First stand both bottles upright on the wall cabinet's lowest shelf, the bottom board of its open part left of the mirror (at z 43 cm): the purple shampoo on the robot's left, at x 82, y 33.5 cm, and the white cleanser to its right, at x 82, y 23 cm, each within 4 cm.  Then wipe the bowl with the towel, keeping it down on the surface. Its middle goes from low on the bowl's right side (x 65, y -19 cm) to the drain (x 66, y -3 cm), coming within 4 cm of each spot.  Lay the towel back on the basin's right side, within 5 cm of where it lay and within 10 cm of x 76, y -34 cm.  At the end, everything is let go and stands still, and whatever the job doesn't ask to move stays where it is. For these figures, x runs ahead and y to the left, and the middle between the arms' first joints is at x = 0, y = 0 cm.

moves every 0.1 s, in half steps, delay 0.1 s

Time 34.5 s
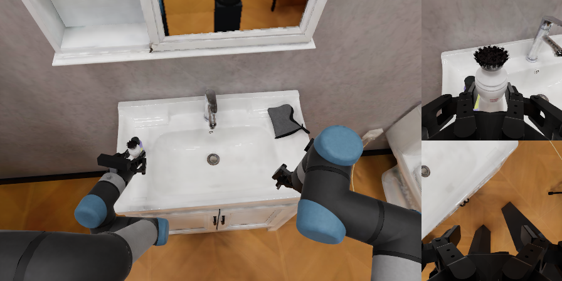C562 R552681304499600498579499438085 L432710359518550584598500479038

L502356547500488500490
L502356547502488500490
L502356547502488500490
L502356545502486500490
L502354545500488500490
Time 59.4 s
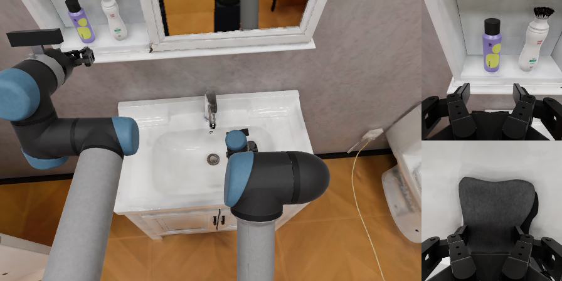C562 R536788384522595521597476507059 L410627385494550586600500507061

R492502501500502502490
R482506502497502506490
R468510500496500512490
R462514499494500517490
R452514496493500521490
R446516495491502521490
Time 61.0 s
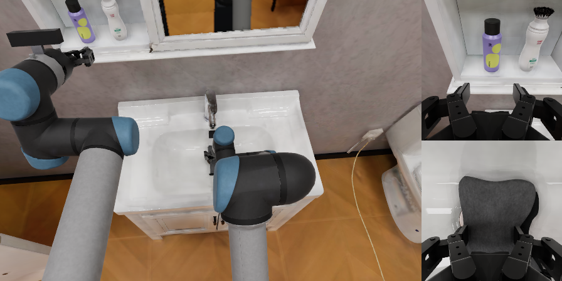C562 R503792382495599511600505506058 L410627385494550586600500507061

R446506493497498506490
R452506494
R471506494
R484506496
R496506497
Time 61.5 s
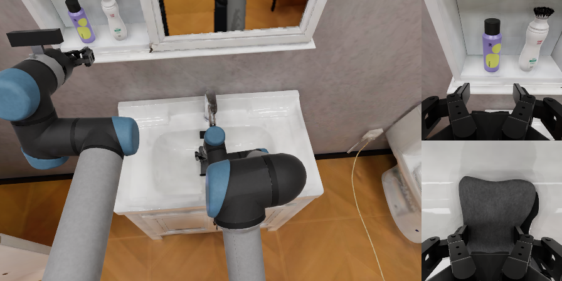C562 R495792381492599511599507507058 L410627385494550586600500507061

R497504496
R497504496
R497504496
R497504496
R497504496
R516486484
R538470473
R576462474505500491490
R603464487511500481490
R625456500513500476490
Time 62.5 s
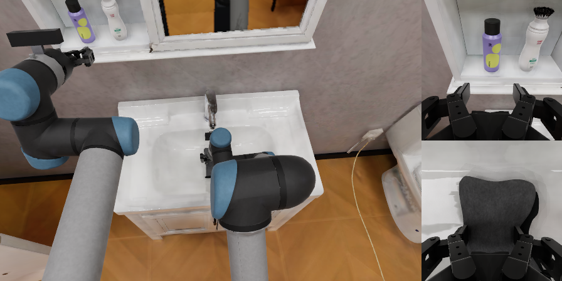C562 R506788377497599513600502507058 L410627385494550586600500507061

R632444509513498476490
R626422525511494479490
R619410534508492483490
R609398543508492489490
R607398542508492489490
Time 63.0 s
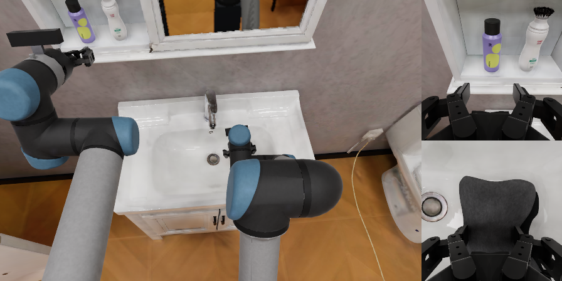C562 R534772381511597520598486511058 L410627385494550586600500507061

R607398546508492489490
R608400551506492489490
R610416569505492491490
R608430581505494493490
R601458594505496495490
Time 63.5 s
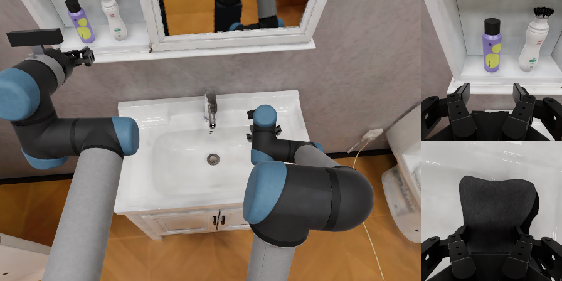C562 R558754394517596524596479517058 L410627385494550586600500507061

R592476597
R571500586
R557508570
R536520545
R526526532
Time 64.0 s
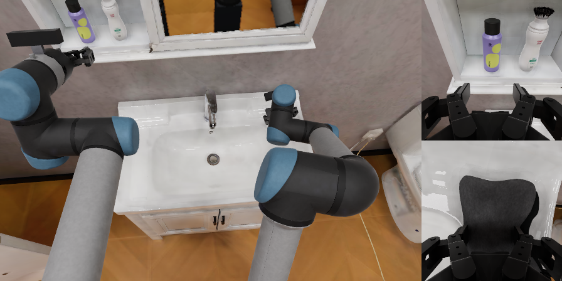C562 R572753410518595525596477517058 L410627385494550586600500507061

R514532518
R510532513
R507520509
R505506505
R504498503
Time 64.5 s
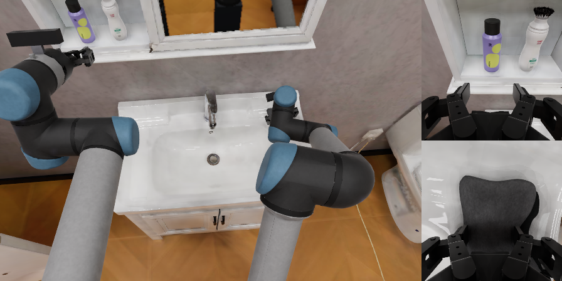C562 R575759413518595525596477517058 L410627385494550586600500507061

R504498503
R504498503
R504498503
R504498503
R504498503
R504498503500500500527
R504498503500500500527
R504498503500500500527
R502498502502500500520
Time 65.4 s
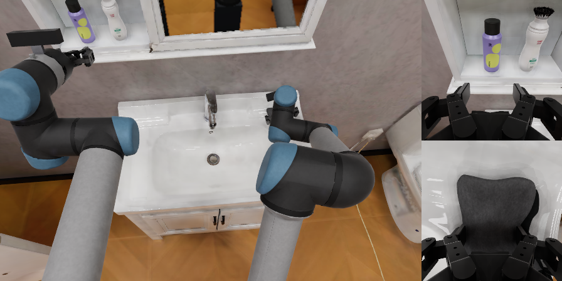C562 R575759413518595525596477517077 L410627385494550586600500507061

R502498502502500500508
hold
hold
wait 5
R495468489
R490438481
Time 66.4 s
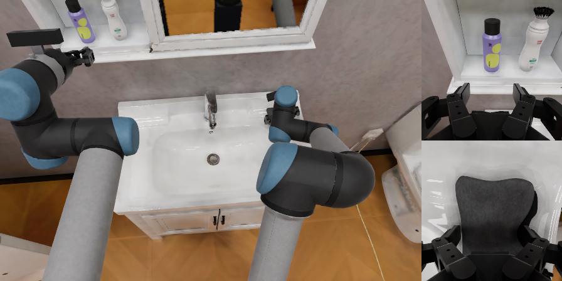C562 R575758413518595525596477517085 L410627385494550586600500507061

R498408455
R506402440
R515414435
R515434446
R510466467
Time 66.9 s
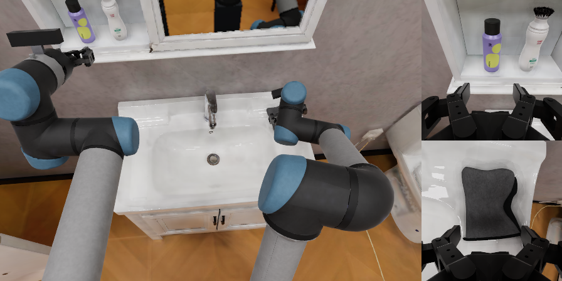C562 R577740402518595525596477517085 L410627385494550586600500507061

R504484484
R500496498
R500496498
R498496498
hold
hold
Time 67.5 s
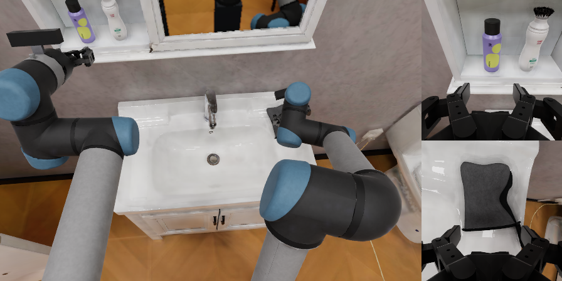C562 R577738400518595526596477517085 L410627385494550586600500507061

hold
hold
hold
hold
hold
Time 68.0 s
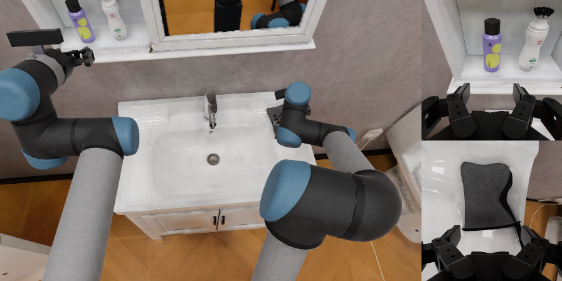C562 R577738400518595526596477517085 L410627385494550586600500507061

hold
hold
hold
hold
hold
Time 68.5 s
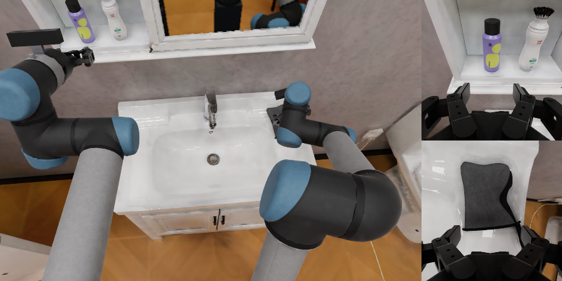C562 R577738400518595526596477517085 L410627385494550586600500507061

hold
hold
hold
hold
hold
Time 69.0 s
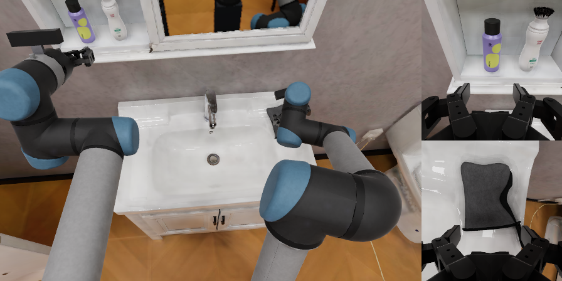C562 R577738400518595526596477517085 L410627385494550586600500507061

done
